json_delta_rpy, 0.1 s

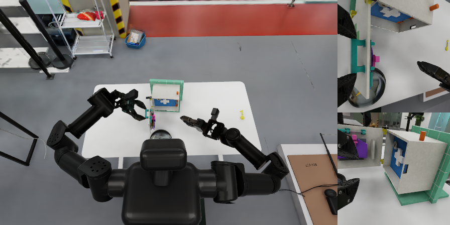R 446 -102 144, 50 75 -43, -5 -47 -88, 36. L 467 130 179, 0 -65 -76, -100 -3 3, 63. Camera -122 -30 1256, 49 1 -87, 1 -100 -1

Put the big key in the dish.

{"right": {"position": {"x": 5.2, "y": -16.2, "z": -2.2}, "rotation": {"roll": -2.1, "pitch": 0.0, "yaw": -0.3}}, "left": {"position": {"x": -0.3, "y": -4.8, "z": -0.2}, "rotation": {"roll": 0.1, "pitch": 0.1, "yaw": 2.4}, "grip": 0.24}}
